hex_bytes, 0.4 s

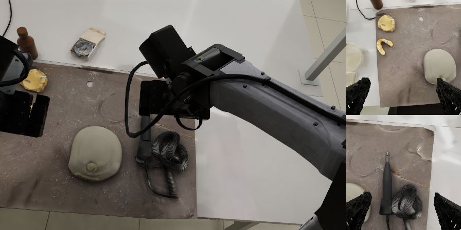R 90 577 357, -1 93 37, 100 1 1, 93. L -195 521 286, 6 88 47, 99 0 -13, 94. Camera 699, 14 86 50, 99 -16 0

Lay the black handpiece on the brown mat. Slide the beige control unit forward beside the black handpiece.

819A1366380F9017D3007800800800800800800010
